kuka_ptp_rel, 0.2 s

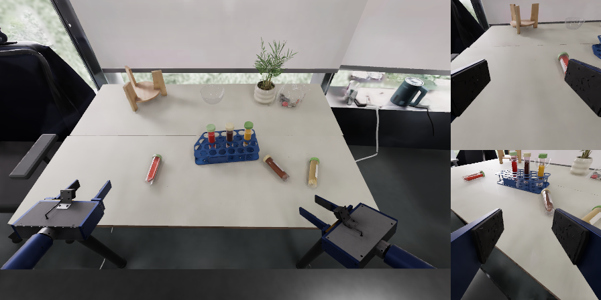R joints -136 44 103 -141 56 25 -17, 390 -240 104, 75 53 -41, 57 -82 0, 56. L joints -44 -88 108 -144 33 33 -21, 451 394 118, 93 -1 -36, -2 -100 -2, 86. Torso joints 531. Base. Head 0 50. Camera 119 -1 663, 65 0 -76, 0 -100 -1

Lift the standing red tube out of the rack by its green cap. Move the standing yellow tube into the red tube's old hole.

R: GRIP(55.6)
SET_base({forward 9.6, left 0.4, turn_left 0.00})
